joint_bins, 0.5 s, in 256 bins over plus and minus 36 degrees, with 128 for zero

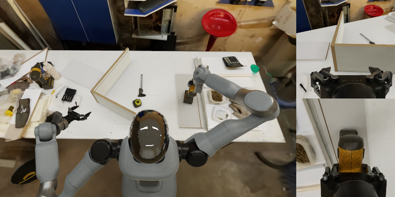R joints -100 -48 53 107 -10 28 -43, 510 -319 202, 33 -7 -94, 21 98 0, 54. L joints 142 -52 -113 -122 -52 34 53, 303 446 229, 74 -34 -58, -42 -91 0, 102. Camera -143 -5 1230, 47 2 -88, 2 -100 -1

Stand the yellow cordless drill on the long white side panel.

128 128 128 128 128 128 128 233 128 128 128 128 128 128 128 255
